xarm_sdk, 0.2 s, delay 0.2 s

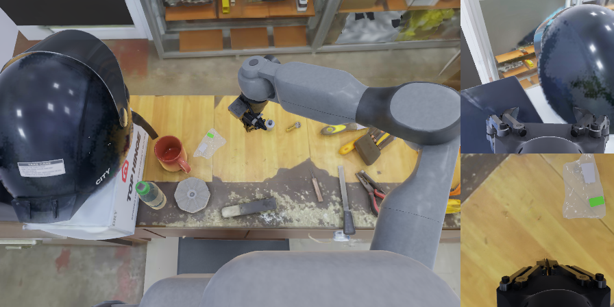R 517 -47 28, 0 1 -100, 69 73 0, 5. L 301 570 370, 72 -40 -57, -48 -88 0, 89. Camera 112 17 926, 34 0 -94, -1 -100 0
right.set_servo_cartesian([517.1, -47.1, 28.3, 179.7, -0.3, 136.7])
right.set_gripper_position(43)
left.set_servo_cartesian([301.1, 570.0, 370.5, -179.9, -55.3, -29.0])
left.set_gripper_position(850)

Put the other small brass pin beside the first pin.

right.set_servo_cartesian([526.1, -50.9, 15.7, 179.7, 0.0, 136.3])
right.set_gripper_position(22)
